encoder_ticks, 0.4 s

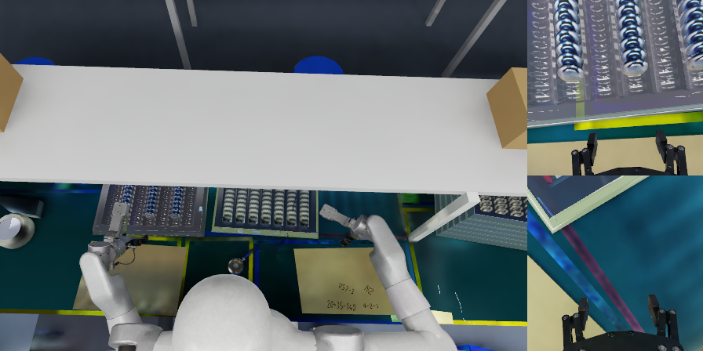R joints 10 62 -24 -101 -12 47 62, 393 -375 51, 24 1 -97, 85 -48 20, 71. L joints 9 13 -30 -114 51 66 -79, 353 406 73, 48 -2 -88, -5 -100 0, 71. Camera 46 -43 1290, 42 -1 -91, 2 -100 2
2164,2753,1774,898,1912,2581,2748,71,2145,2192,1711,752,2633,2796,1144,71

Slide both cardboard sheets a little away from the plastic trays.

2153,2730,1765,922,1905,2563,2723,71,2137,2235,1726,836,2547,2783,1226,71
